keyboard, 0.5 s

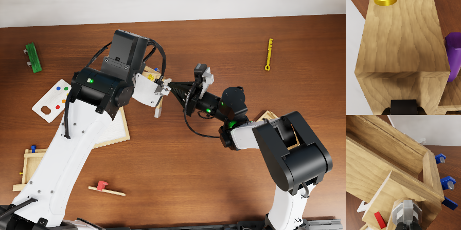R -2 734 378, -89 0 46, 41 45 79, 4. L -117 618 356, -10 78 62, -45 52 -72, 14. Camera 896, 0 93 37, 100 0 0

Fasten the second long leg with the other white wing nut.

R> w1 z18 L> a1 r1 x14
